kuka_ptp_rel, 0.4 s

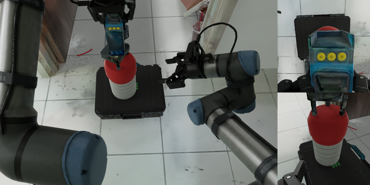R joints -66 -84 -123 -16 129 -30, 466 -66 354, 27 80 -53, 95 -32 0, 88. L joints -99 -105 -43 -121 90 168, 526 98 523, 1 0 -100, -5 100 0, 55. Camera -4 2 1036, 48 3 -87, 1 -100 -2

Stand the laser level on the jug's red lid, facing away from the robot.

L: PTP_REL {A1 -0.14, A2 -0.39, A3 0.75, A4 -0.63, A5 0.16, A6 -0.15}
L: GRIP(87.4)
